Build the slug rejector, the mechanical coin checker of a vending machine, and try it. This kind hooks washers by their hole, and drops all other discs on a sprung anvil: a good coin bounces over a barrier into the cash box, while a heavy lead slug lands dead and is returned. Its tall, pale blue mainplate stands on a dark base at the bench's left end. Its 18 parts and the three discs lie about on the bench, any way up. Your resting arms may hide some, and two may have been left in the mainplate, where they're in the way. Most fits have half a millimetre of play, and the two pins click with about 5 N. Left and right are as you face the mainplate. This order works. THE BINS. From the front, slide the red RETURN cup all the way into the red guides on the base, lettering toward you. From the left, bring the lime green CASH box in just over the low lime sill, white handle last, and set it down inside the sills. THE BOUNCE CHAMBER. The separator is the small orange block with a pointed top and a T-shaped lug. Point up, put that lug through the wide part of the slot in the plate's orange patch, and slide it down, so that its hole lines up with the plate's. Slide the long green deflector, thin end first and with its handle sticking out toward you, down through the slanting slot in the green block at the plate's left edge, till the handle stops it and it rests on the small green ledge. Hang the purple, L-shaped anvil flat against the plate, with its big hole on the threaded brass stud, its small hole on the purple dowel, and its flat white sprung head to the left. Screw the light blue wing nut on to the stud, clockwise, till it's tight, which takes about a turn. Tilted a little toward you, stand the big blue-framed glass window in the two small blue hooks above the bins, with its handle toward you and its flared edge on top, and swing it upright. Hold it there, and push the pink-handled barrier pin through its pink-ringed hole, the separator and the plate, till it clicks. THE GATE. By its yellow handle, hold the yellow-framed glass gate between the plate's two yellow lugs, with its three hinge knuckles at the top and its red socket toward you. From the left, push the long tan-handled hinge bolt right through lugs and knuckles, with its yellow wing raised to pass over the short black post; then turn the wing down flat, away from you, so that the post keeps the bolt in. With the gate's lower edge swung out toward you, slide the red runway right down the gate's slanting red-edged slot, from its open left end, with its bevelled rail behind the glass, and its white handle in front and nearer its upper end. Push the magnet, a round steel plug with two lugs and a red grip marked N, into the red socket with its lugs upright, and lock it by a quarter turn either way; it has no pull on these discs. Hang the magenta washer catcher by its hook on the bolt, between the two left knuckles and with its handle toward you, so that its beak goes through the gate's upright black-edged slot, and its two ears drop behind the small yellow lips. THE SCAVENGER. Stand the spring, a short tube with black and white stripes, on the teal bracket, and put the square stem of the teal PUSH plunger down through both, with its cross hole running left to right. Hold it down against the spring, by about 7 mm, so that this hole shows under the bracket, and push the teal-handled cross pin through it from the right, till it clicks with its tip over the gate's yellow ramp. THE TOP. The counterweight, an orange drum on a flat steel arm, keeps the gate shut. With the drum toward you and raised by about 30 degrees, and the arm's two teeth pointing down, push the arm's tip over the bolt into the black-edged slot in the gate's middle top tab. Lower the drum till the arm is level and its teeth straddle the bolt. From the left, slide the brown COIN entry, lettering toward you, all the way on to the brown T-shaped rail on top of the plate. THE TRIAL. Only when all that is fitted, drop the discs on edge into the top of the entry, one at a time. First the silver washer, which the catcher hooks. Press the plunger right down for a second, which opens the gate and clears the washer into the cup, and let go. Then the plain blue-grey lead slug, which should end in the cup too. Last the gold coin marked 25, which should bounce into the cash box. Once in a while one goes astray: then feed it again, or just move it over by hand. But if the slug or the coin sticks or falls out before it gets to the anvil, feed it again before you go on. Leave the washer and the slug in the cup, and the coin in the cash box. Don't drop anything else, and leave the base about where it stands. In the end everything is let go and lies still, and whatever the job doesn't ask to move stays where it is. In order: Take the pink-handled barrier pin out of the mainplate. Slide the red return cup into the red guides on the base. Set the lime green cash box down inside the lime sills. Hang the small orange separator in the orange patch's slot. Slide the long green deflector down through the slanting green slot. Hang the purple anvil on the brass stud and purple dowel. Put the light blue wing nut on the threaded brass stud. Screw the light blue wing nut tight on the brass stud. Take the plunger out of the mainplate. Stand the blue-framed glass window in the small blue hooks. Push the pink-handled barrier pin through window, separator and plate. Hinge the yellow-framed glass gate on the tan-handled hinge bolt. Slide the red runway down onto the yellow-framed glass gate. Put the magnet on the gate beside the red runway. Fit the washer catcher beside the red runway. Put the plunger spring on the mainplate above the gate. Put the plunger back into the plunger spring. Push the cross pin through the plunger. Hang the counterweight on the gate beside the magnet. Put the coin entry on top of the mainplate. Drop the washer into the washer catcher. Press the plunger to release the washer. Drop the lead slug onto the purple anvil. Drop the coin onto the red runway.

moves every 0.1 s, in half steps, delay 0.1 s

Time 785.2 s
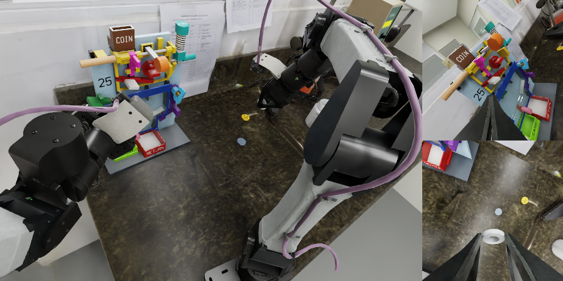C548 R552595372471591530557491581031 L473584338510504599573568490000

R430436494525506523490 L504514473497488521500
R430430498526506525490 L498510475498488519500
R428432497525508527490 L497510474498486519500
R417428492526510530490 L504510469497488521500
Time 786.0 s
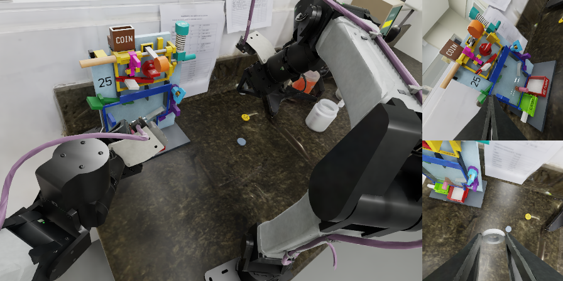C548 R532581366459579546567492574031 L476590330501512599559580490000

R435430496527508523490 L511498481501502507500
R443426500528512524490 L503494488
R441424503530514525490 L499490493
R426418498534514527490 L501490494
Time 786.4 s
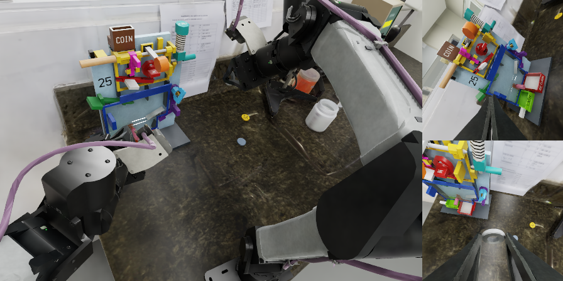C548 R524575364455572552571493570031 L477591329501513599557581489000

R446426501529512523490 L503490495
R449420505533514524490 L503490495
R444420507534516527490 L504492497
R428412502537516530490 L503492499
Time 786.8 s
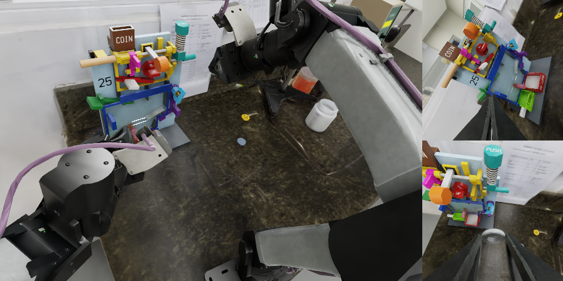C548 R513568362452563561575494566031 L477591328501512599557582489000

R446418503532512526490 L502494501
R450412508535514530490 L502494501
R444412507534516531490 L502494501
R426406498538514533490 L500496500
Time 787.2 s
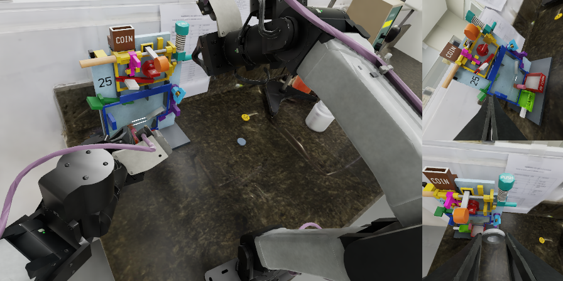C548 R503562360450555567578495563031 L477590328501512599557582490000

R443412500534512531490
R448412502536514532490
R444412502535514534490
R427408497536510537490
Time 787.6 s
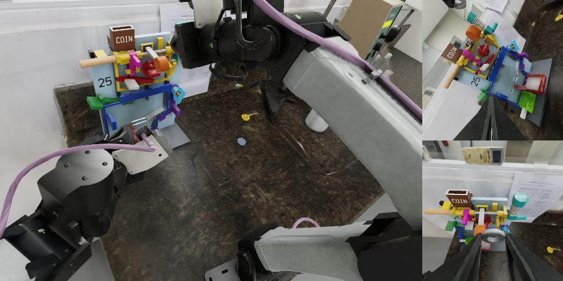C548 R492557358448544573580496560031 L477590328501511599557582490000

R417414499533508538490
R421428507530508534490
R434442509526506530490
R448452513521504525490
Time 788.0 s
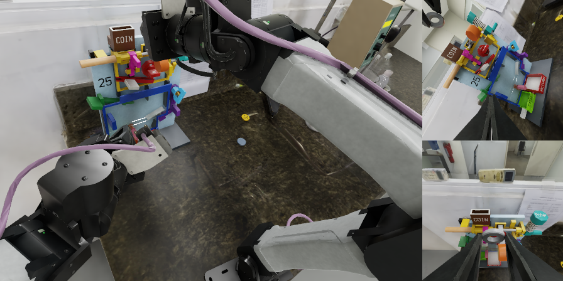C548 R481554357445536575580497560031 L477590328501511599557582490000

R460454514518502524490
R465458514517502521490
R466460511515500520490
R476454504517498519490
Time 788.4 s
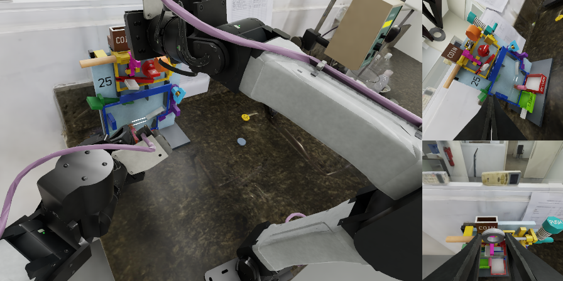C548 R475556360445534576581498559031 L477590328501511599557582490000

R480454504516498518490
R483456503514498518490
R482464505513498515490
R480468506511498514490
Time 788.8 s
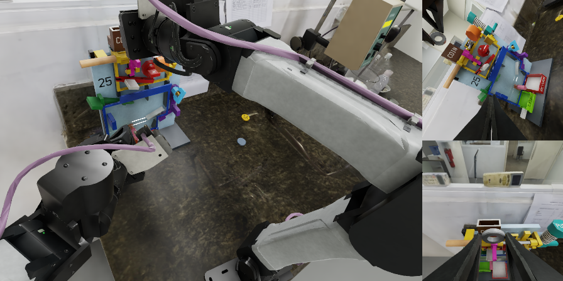C548 R474557361445534576581498559031 L477590328501511599557582490000

R480466506511498514490
R483460503513498515490
R486454502514498518490
R487448499516498518490
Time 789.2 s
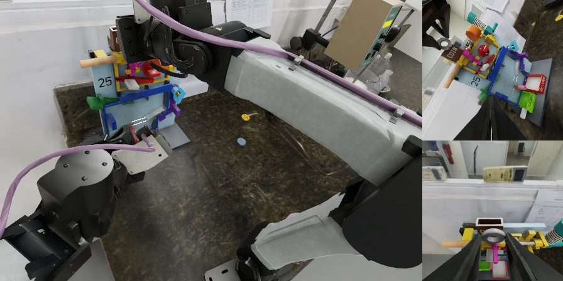C548 R473559362445535576580498559031 L477590328501511599557582490000

R489446499516498518490
R490448498514498518490
R490450498514498518490
R490454498513498515490
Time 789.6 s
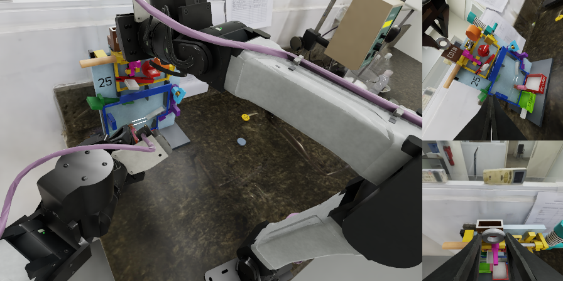C548 R472558362444533576580498559031 L477590328501511599557582490000

R493458497511498514490
R497468496508500511490
R501476498506500507490
R504484497
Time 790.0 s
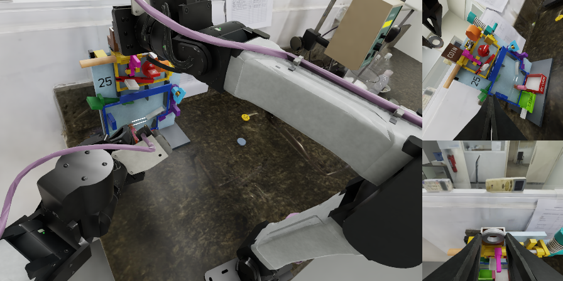C548 R471554362442527577580500560031 L477590328501511599557582490000

R503492499
hold
hold
hold
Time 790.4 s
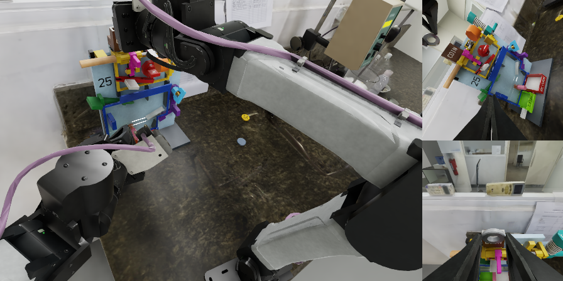C548 R471553362442526577580500560031 L477590328501511599557582490000

R495498506504500502490
R487492514505498504490
R482494520505498504490
R479504526
R479514526
R483518523
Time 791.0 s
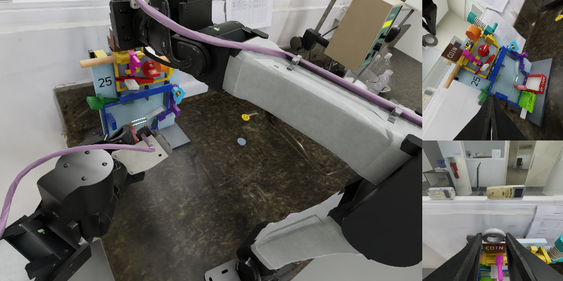C548 R469552363441523578580501560031 L477590328501511599557582490000

R487512518
R491516514
R494526513
R494534513
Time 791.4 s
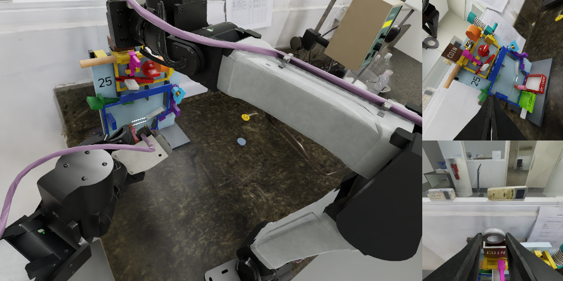C548 R468552364441521578580501560031 L477590328501511599557582490000

R497538512496500494490
R497532512496500494490
R498526510
R498526510
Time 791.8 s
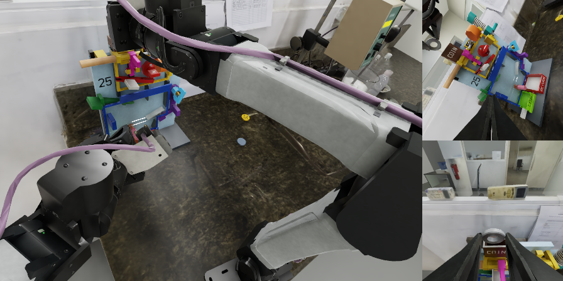C548 R468553364441521578580501560031 L477590328501511599557582490000

R498526510
R498526510
R498526510
R496524509
R497520507
R496510503
hold
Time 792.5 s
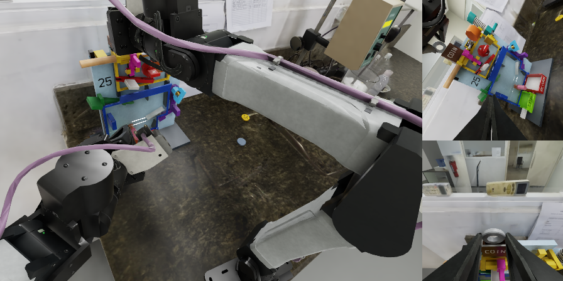C548 R467557365441524577580501560031 L477590328501511599557582490000

hold
hold
R502498501502500501514
R502498501502500501512
R500498500500500500511
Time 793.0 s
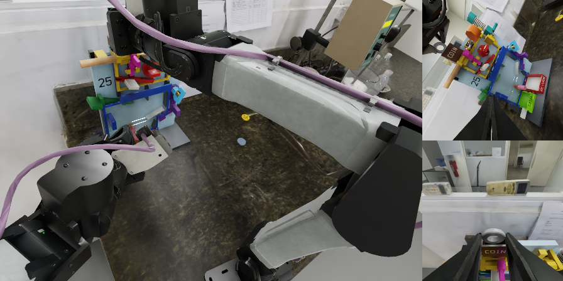C548 R467556366441523578580501560043 L477590328501511599557582490000

hold
hold
hold
R509498486495498497500
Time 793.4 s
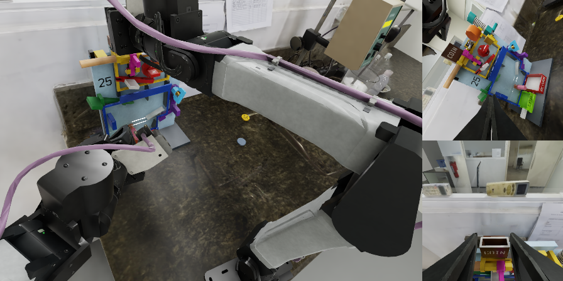C548 R467556366441523578580501560043 L477590328501511599557582490000

R518494475490498498500
R523484471481496502500
R528468469475496510500
R530460483467496520500
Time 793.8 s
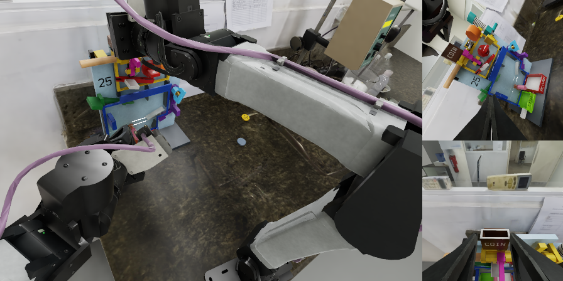C548 R470556363440530574579505561043 L477590328501511599557582490000

R531470495458496524500
R530484503451496525500
R525496503447494524500
R520506505442492524500
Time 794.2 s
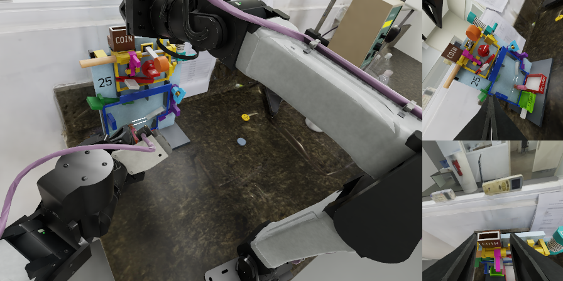C548 R475550366437534570577524559043 L477590328501511599557582490000

R518514504441492523500
R520514505441492523500
R519510502442492526500
R519508502442492526494
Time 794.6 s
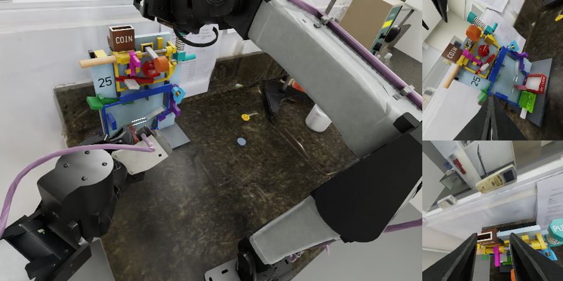C548 R481550371431543558572549549041 L477590328501511599557582490000

R519508502442492526494
R518508504444492525492
R520508505445494523495
R516510503450494523493
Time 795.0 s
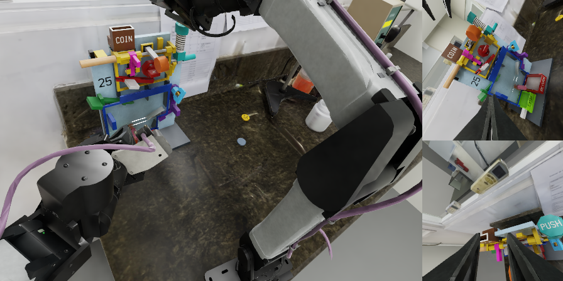C548 R485550375426547549566566537033 L477590328501511599557582490000

R515508501453494520495
R513510500458494520493
R513508500460494519495
R512508499463494518493
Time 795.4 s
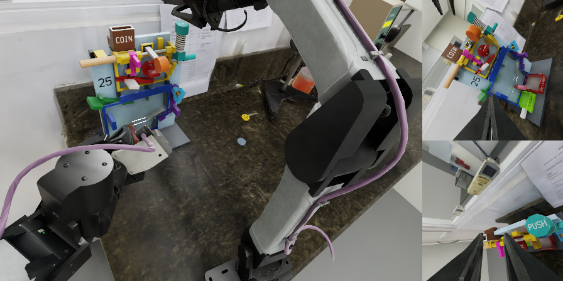C548 R489551378422548540559577523024 L477590328501511599557582490000

R511506501464494516495
R509506500466494515492
R510508498467496513495
R509510495470496512493
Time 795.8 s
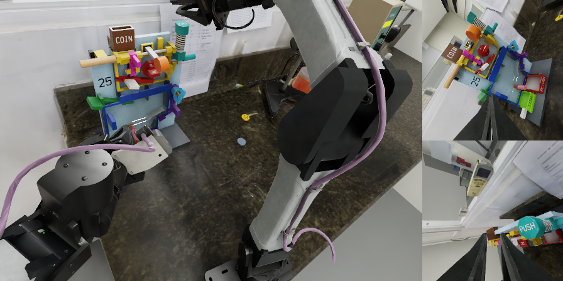C548 R491551381418547533553584513015 L477590328501511599557582490000

R508508497472496513495
R508506497473496511495
R507506499473496511500
R507506499475496510500
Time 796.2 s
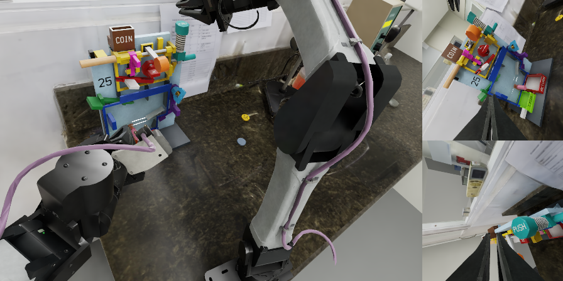C548 R493552383416546528549587505006 L477590328501511599557582490000

R506508496475496510500
R506510496475496510494
R504508495478496510494
R504508497480498510500
